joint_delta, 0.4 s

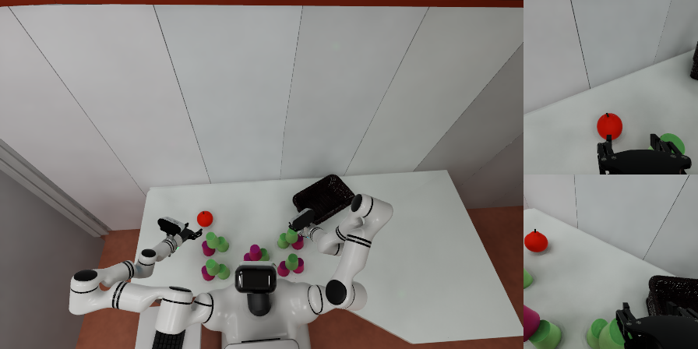R joints 90 58 -30 132 170 54 133, 377 -180 211, 64 23 -73, 49 -86 16, 62. L joints -20 -39 -30 -117 8 14 90, 373 286 208, 64 -29 -71, -46 -89 -5, 62. Camera -153 -14 1431, 54 -2 -84, -6 -100 -2

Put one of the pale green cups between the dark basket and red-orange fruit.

R588403439453410224529500 L206573744484345445531500
